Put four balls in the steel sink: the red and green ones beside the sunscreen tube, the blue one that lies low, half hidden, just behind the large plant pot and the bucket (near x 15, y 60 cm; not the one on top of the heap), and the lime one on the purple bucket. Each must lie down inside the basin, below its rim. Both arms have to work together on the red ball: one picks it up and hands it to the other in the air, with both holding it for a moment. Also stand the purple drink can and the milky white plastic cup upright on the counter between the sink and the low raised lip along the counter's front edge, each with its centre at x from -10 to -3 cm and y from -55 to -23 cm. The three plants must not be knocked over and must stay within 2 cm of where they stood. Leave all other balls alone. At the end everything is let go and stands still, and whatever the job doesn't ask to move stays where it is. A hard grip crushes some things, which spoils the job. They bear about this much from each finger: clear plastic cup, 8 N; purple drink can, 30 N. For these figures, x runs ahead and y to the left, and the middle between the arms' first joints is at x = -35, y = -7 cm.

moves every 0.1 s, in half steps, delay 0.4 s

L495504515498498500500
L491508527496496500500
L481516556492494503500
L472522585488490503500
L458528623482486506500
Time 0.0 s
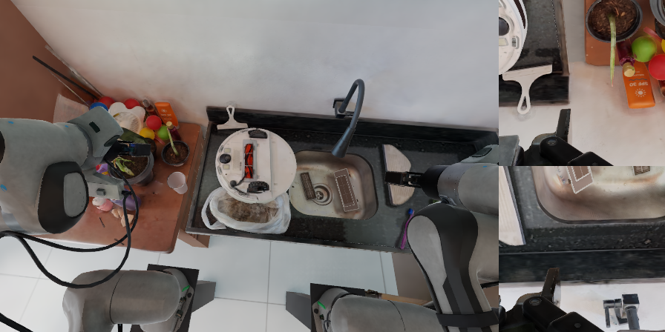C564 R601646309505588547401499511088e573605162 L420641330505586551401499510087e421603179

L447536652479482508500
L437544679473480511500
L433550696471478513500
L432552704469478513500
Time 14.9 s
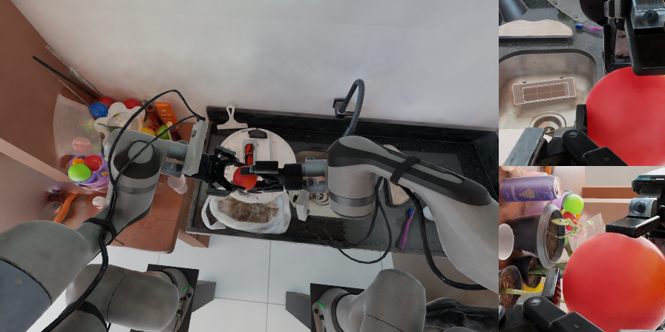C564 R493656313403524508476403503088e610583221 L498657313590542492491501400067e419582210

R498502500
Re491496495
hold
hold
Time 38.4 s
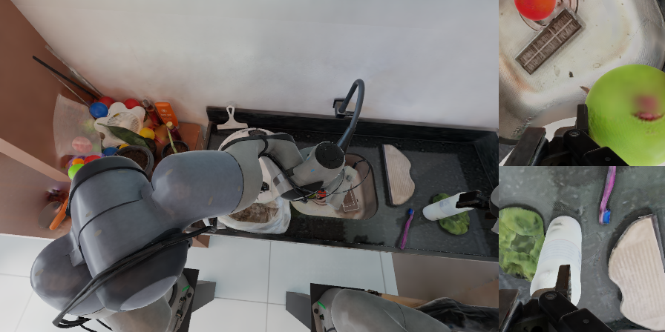C564 R662671293507598516410500543075e580582195 L555707323510599512449515415066e456587266

L494494499
L496494496
L496496496
L496496496
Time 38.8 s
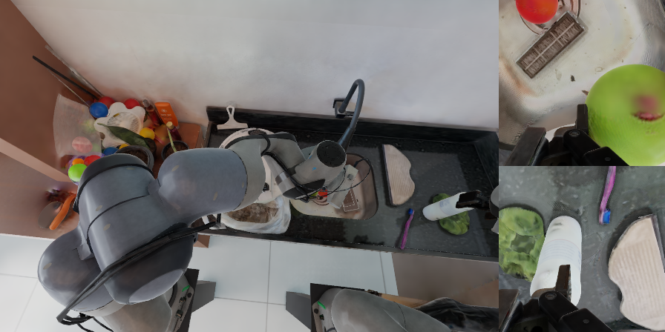C564 R662671293507598516410500543075e580582195 L555708324509599511449515415066e457588267

L496496498
L494496499
L494496499
L494496499
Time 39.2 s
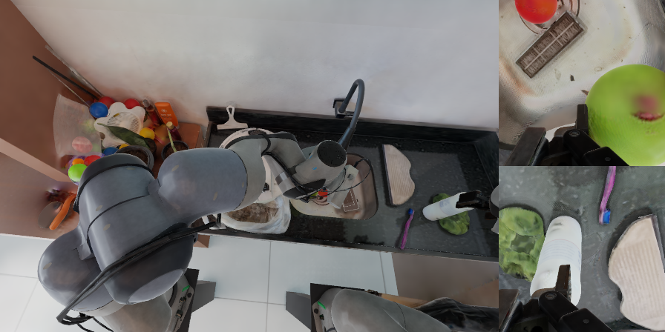C564 R662671293507598516410500543075e580582195 L555708323509599511449514415066e457588267

L496496498
L496496498
L496496498
L496498498
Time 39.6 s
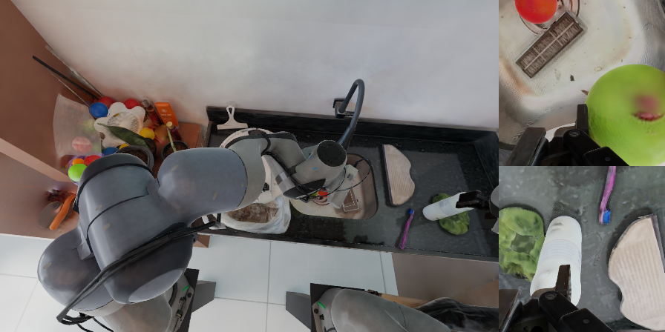C564 R662671293507598516410500543075e580582195 L555708324509599511449514415066e457588267

L496500496
L496502496
L498502498
hold
hold
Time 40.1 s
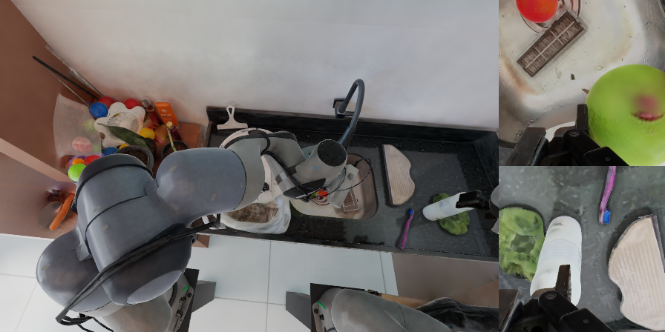C564 R662671293507598516410500543075e580582195 L555707324509599512449515415066e457588267

hold
L504514502
L506526503
L513554505
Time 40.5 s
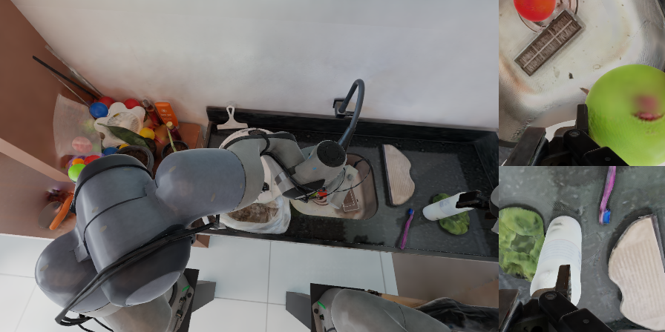C564 R662671293507598516410500543075e580582195 L554708323509599512449514415066e456588267

L521578510
L532610515
L540636520
L543648530502496502490
L546650540505494506490
L544642556509494509490
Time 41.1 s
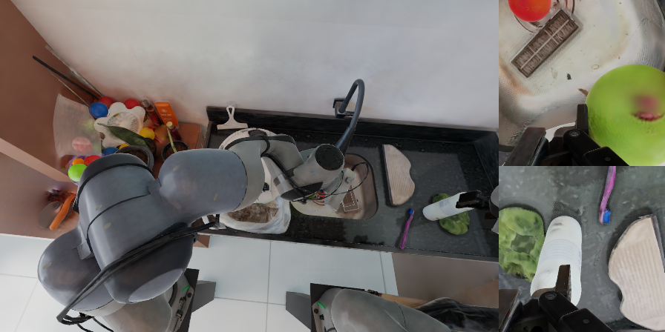C564 R662671293508598516410500543075e580582195 L554713323509599512447515416066e459590269

L543634568513494513490
L538626579518494516490
L533620585520494518490
L529618586522494520490
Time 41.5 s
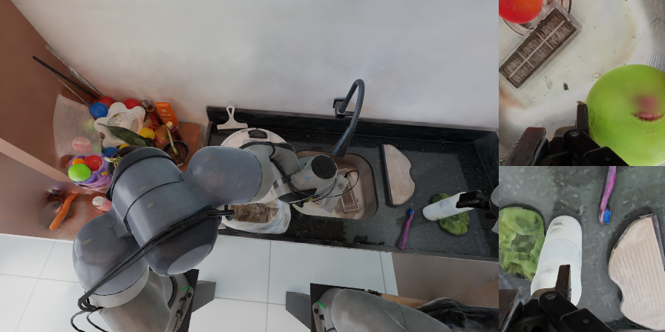C564 R662671293508598516410500543075e580582195 L555732326506599513447514417066e467598276

L525616586522494522490
L521610574518494518490
L520604562515494513490
L515594549511496509490
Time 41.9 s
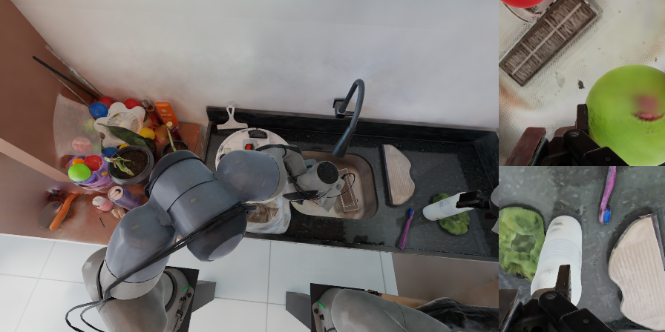C564 R662671293508598516410500543075e580582195 L557748336498598520446516417066e477611281

L510586539509496505490
L509572531508496503490
L509562527508498503490
L512546521508498501490
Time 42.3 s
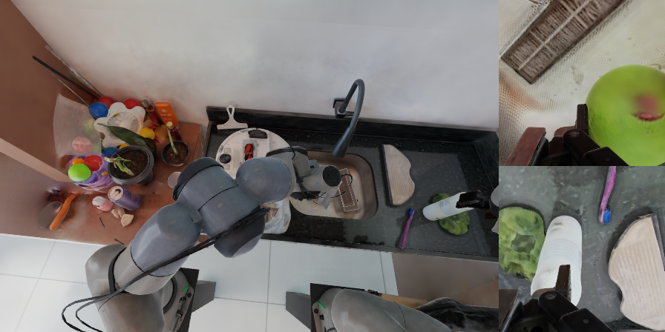C564 R662671293508598516410500543075e580582195 L557761345491596525446516417066e485622283

L514534517508498501490
L515526513508498499490
L515522511508498499490
L513522509508498499490
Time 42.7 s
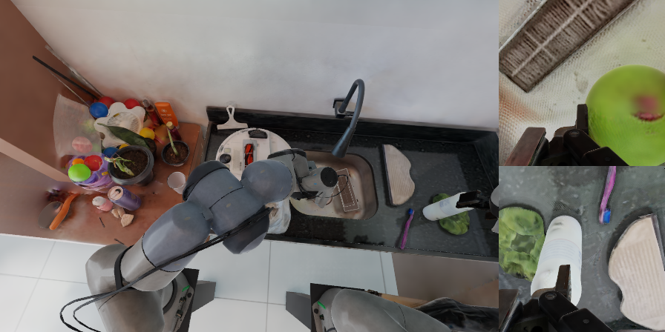C564 R662671293508598516410500543075e580582195 L557768347489596525447516417066e487628285

L511524509508498501490
L511524505
L508520503
L506512503
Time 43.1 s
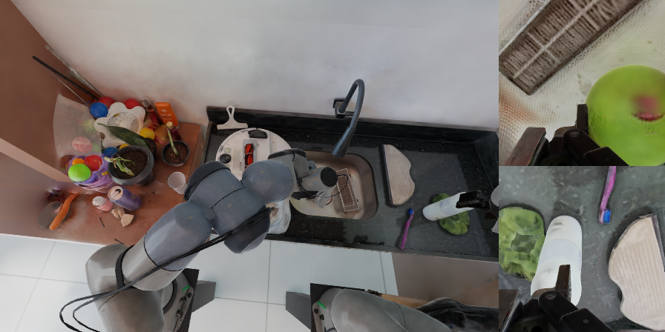C564 R662671293508598516410500543075e580582195 L557768348489596526447517417066e488630285

L503502506
L499496506
L496492504
L496494498
